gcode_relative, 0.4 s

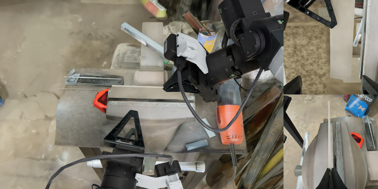R 324 -4 258, -11 77 -63, 99 14 1, 2. L 223 52 256, 100 -4 0, 0 0 -100, 69. Camera 3 -2 716, 54 9 -84, 17 -98 0

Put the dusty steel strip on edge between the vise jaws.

T1 G91 G1 X0.4 Y-0.2 Z-0.2 A0.0 B0.0 C0.0 S0.0
T2 G91 G1 X0.2 Y-0.2 Z0.8 A-0.2 B0.1 C0.1 S70.2
